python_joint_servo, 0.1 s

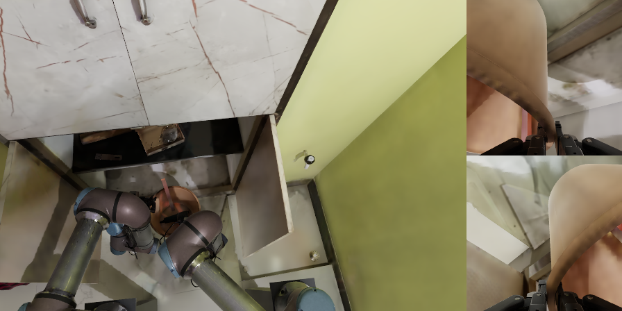R joints 132 12 86 -202 -124 79, 383 16 276, 51 -29 -81, 62 78 11, 13. L joints 77 24 79 -236 -110 12, 540 226 279, 55 -48 -68, 57 82 -12, 13. Camera 102 25 1999, 35 -13 -93, -10 -99 10
right.servo_j([2.307, 0.216, 1.502, -3.519, -2.158, 1.380])
right.gripper.move(0.013)
left.servo_j([1.349, 0.422, 1.371, -4.114, -1.919, 0.201])
left.gripper.move(0.013)

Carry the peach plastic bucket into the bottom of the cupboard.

right.servo_j([2.272, 0.197, 1.493, -3.545, -2.140, 1.303])
right.gripper.move(0.000)
left.servo_j([1.362, 0.392, 1.375, -4.092, -1.909, 0.189])
left.gripper.move(0.000)
